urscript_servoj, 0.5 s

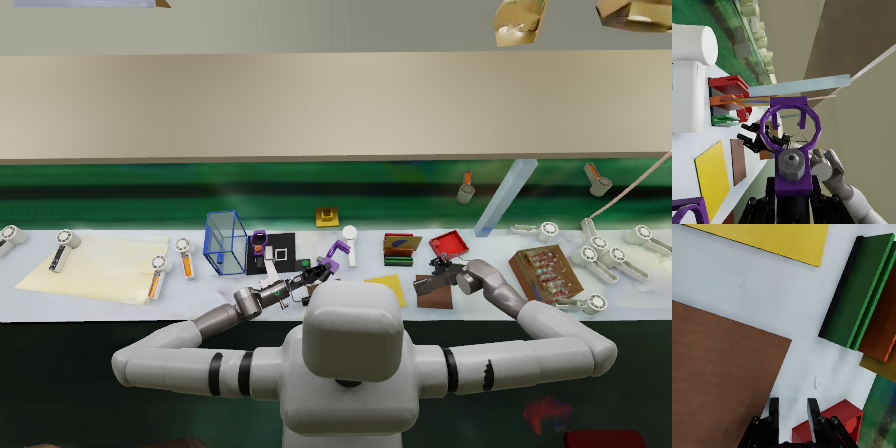R joints 46 82 -80 -109 -16 7 28, 411 -325 21, 50 19 -84, 79 31 54, 26. L joints -18 65 63 -112 -126 11 -28, 353 48 157, 44 -90 1, -9 -3 100, 30. Camera -139 25 1234, 52 -1 -85, -1 -100 0
servoj([0.7944, 1.4371, -1.3878, -1.9004, -0.2729, 0.1281, 0.4891]) # right
rq_move(160) # right
servoj([-0.3225, 1.1378, 1.0976, -1.9527, -2.1954, 0.1853, -0.4847]) # left
rq_move(146) # left

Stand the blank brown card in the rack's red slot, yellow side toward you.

servoj([0.7431, 1.5388, -1.4252, -2.0236, -0.2823, 0.1748, 0.4199]) # right
rq_move(162) # right
rq_move(255) # left
